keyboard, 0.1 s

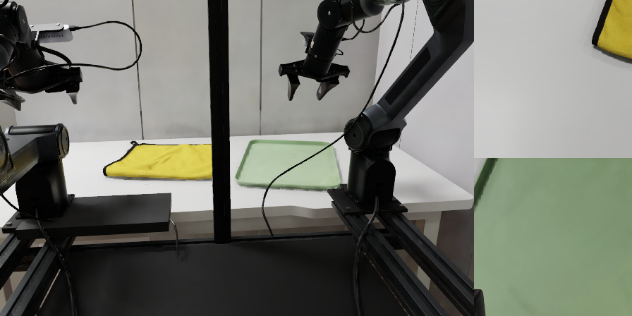R 162 187 1017, -17 83 53, 97 6 22, 70. L -373 159 825, -11 67 73, 98 -6 20, 100. Camera 408, 0 32 95, 100 1 0

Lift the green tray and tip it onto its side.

R> a14 f16 w19 k3 e3 l2 x9
